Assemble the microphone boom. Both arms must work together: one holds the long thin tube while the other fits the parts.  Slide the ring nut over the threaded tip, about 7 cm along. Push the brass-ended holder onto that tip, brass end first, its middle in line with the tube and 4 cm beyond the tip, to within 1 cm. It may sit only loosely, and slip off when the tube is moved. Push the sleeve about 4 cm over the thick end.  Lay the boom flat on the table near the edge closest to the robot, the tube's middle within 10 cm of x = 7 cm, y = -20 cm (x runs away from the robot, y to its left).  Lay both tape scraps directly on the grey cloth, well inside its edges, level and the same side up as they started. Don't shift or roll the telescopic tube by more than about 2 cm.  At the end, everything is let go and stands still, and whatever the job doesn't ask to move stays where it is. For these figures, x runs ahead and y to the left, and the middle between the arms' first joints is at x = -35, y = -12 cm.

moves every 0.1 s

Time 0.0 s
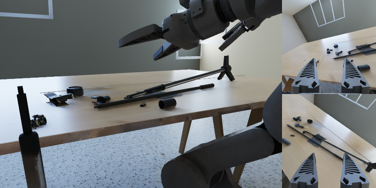C510 R585496526443565550536465586118e706462490 L497503426430534562571528565118e580450294

R494505494499497501460
R487509489497495501460
R475518478494489502460e500503498
R464524471492485504474e500505497
R458533460490481504482
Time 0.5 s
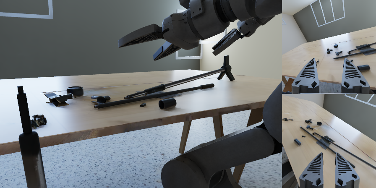C510 R573505515433566532521475595051e705464490 L497503426430534562571528565118e580450294

R454534459489480505500
R452532459489479506500
R451532460489478507500
R452532460493473502500
R452530462499470498500
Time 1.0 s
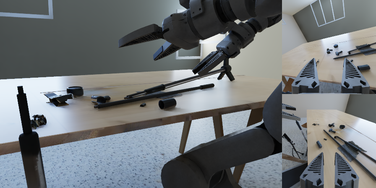C510 R552525490425565489482495598049e698463498 L497503426430534562571528565118e580450294

R453523471504468498500e435520549
R448519472504464499500e423560527
R444517473504463501500e417568519
R441515465503461501500e409563517
R447508468503467502500e417546516
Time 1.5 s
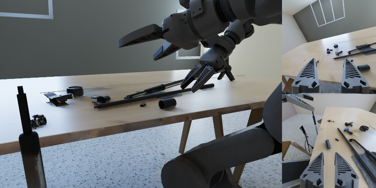C510 R540537479436567462446497584049e680474507 L497503426430534562571528565118e580450294

R456501477503474502500e432529513
R469489494502488504500e461511509
R484489503501498503500
R497497501
hold
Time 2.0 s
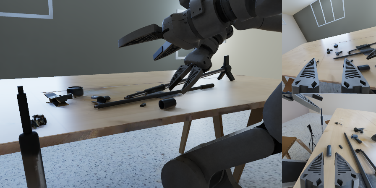C510 R531536475441566453433494574049e664481510 L497503426430534562571528565118e580450294

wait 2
R495506496
R490512491500499500500
R483517488
R479519485500499501500
R483515488
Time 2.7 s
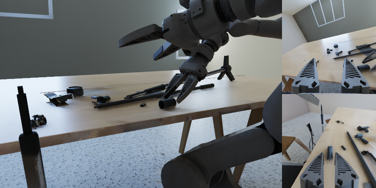C510 R526544469443566452433494574049e659486508 L497503426430534562571528565118e580450294

R487509492
R490506495
R491505496
R494502498501499500460
R497500500501499500460
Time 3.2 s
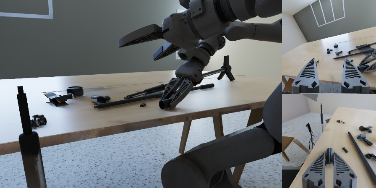C510 R522547467443566452432494573033e655489506 L497503426430534562571528565118e580450294

R499500501501500500467
R500501501500500500467
R499500501500500501467
hold
hold
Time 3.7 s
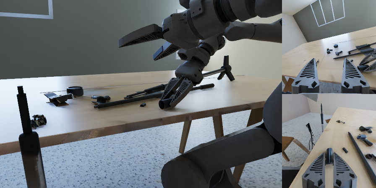C510 R522547467443566452432494573033e655489506 L497503426430534562571528565118e580450294

hold
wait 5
R503493499
R505485498
R512469495
R517457494
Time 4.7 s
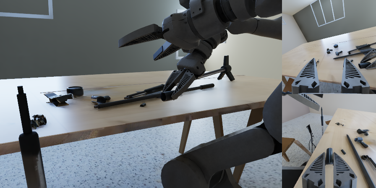C510 R524537467441566452432493573033e659485508 L497503426430534562571528565118e580450294

R525461504500499501490
R531470513499499502490
R540487530499498505490 Le507503501
R545500541498497508490 Le508504501
R551510549498498507490
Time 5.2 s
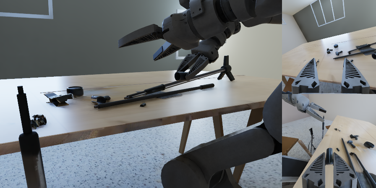C510 R539525482435558451432485572033e677472511 L497503426430534562571528565118e581451294

R552510550498498507490
R552509550498498508490e532482486 L503503509499503499460
R550507550498499508490e522501482 L505506517497506497460
R554515544496500507490 L507511535495512495460
R552512544497499508490 L510515549493516494460
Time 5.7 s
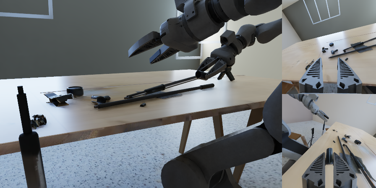C510 R563527507429547447432476570033e691464505 L500508435440543568580526555057e572458298

R548504549503503507490 L510516560492520494463
R545501551508506505490e515501485 L509515566492523494485
R551505546510507501490e519501481 L506515568492524495500
R556513541509508500490 L504514568492523495500
R558514538510507499490 L501512566493524495500e408483559
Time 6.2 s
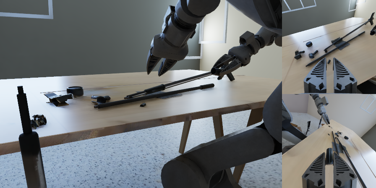C510 R586526534420548463442458570033e697466499 L512522467480561577598515514029e535474321

R556511540511507499490 L500510566495526495500e414468560
R553508539510507499490 L495506565494525498500
R550507538509507500490 L495503566494524500500
R541505533508505500490 L501501571491527503500e445477597
R532502529508504500490 L506500576489530505500e452469613
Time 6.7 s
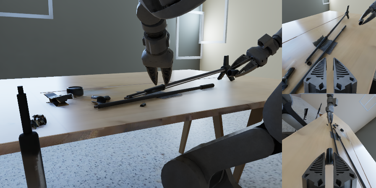C510 R610529552418554481449446567033e700467494 L520534493517573566595505469029e505464356

R520499521506503500490 L510496576490532505500e464460618
R513499513503502500490 L512493574491533504500e480453619
R506500506 L508487563494528503500e497458600
R501500502 L508487551497522502500
L509492534499514501500
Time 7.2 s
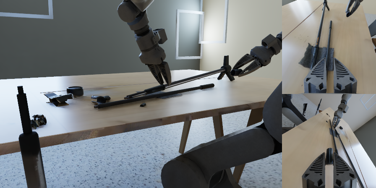C510 R615529557418555485450444566033e699468495 L526536518540582541572500430029e500449400

L507495523500509500500
L503498511500505500500
L501498505
hold
hold
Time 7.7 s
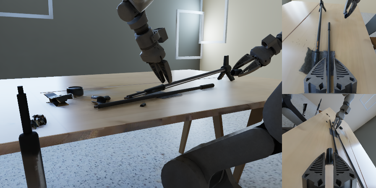C510 R614529557418555485450444566033e699468495 L527535522542582539567500426029e502446408

hold
hold
L504507504
L507514507
L511522511
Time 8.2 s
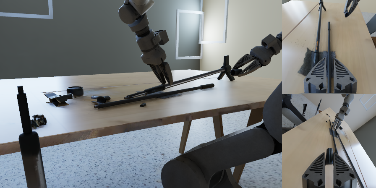C510 R614529557418555485450444566033e699468495 L529539524542582539567500426029e504447410

L513526513
L512521511
L509515508
L506511506
L506510505
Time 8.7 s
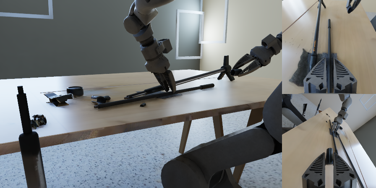C510 R614529557418555485450444566033e699468495 L533546528543582539567500426029e508450415

L503506503500500500470
L501503501500500500470e500497502
L500502500500500500486
L499502500500499500487
L499502500500499500487
